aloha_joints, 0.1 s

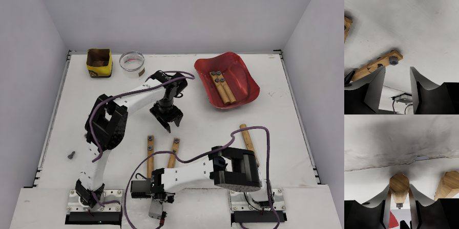R joints 88 118 71 -47 17 -74, 93 29 21, 28 -6 -96, 22 98 0, 27. L joints -40 123 100 -67 2 -75, 282 15 79, -2 -1 -100, 62 -78 0, 42. Camera -164 18 978, 49 0 -87, -1 -100 0
[-0.703, 2.142, 1.749, -1.164, 0.038, -1.316, 0.45, 1.528, 2.052, 1.248, -0.818, 0.299, -1.298, 0.29]

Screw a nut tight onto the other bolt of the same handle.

[-0.612, 2.214, 1.832, -1.170, 0.026, -1.452, 0.46, 1.528, 2.050, 1.246, -0.820, 0.275, -1.299, 0.00]
